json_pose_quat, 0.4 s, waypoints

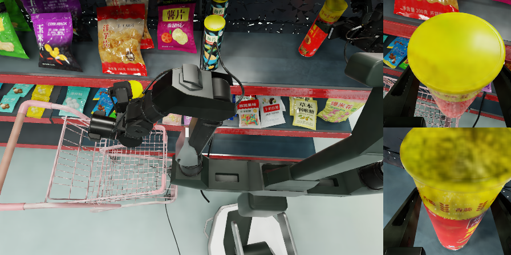R 481 -119 174, 87 40 -29, 41 -91 0, 66. L 146 524 136, 90 22 -38, 25 -97 3, 67. Camera -204 308 693, 41 4 -91, 7 -100 -1
{"right": {"position": [0.481, -0.119, 0.174], "rotation": [0.127, -0.786, -0.170, -0.581], "gripper": 0.066}, "left": {"position": [0.146, 0.524, 0.136], "rotation": [0.057, -0.822, -0.111, -0.555], "gripper": 0.067}}

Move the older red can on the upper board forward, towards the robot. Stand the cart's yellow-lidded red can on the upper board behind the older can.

{"right": {"position": [0.480, -0.119, 0.175], "rotation": [0.124, -0.787, -0.167, -0.581], "gripper": 0.026}, "left": {"position": [0.149, 0.520, 0.153], "rotation": [0.068, -0.822, -0.100, -0.556], "gripper": 0.027}}
